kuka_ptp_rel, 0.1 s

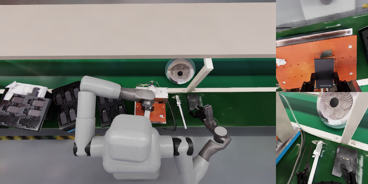R joints -41 16 61 -118 10 24 71, 263 -438 153, 76 32 -57, 38 -93 -1, 70. L joints -107 -2 109 -99 -12 -4 -68, 254 -94 158, 0 0 -100, 16 99 0, 41. Camera -7 -34 1206, 36 1 -93, 0 -100 -1

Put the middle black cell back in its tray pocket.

L: PTP_REL {A1 -0.53, A2 2.44, A3 0.53, A4 -2.69, A5 -0.33, A6 2.55, A7 0.23}
L: GRIP(30.5)
